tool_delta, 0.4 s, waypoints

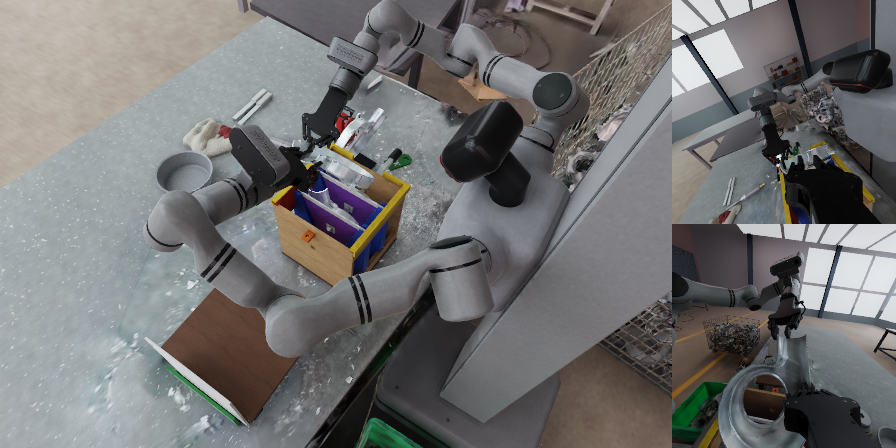R -57 714 673, -49 46 -74, -86 -13 49, 4. L -47 643 573, 54 42 73, 64 36 -68, 25. Camera 1090, 0 83 56, 100 0 0

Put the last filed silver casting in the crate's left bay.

R500500500500500500496 L499500529499500500500
